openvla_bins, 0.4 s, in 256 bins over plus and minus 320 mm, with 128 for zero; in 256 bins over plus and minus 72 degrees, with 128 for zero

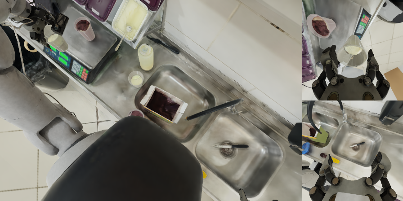R 407 358 643, 24 -67 70, 95 29 -5, 121. L -409 -265 694, 11 17 98, -27 95 -13, 85. Camera 936, 0 -17 -99

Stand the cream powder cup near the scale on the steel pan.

128 128 128 128 128 128 255 128 123 134 128 128 128 136
